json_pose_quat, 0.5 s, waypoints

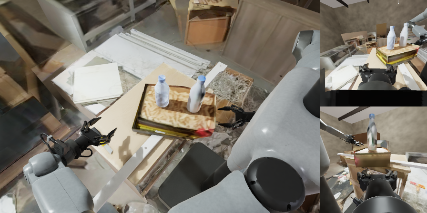R 203 -130 22, 83 50 -25, 51 -86 0, 89. L 537 285 124, 17 -91 -39, -98 -15 -9, 89. Camera 128 412 802, 36 -42 -83, -75 -66 0
{"right": {"position": [0.203, -0.130, 0.022], "rotation": [0.163, -0.763, -0.211, -0.589], "gripper": 0.089}, "left": {"position": [0.537, 0.285, 0.124], "rotation": [0.332, 0.615, -0.561, 0.444], "gripper": 0.089}}

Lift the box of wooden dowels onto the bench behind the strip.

{"left": {"position": [0.566, 0.141, 0.037], "rotation": [0.371, 0.465, -0.676, 0.435]}}
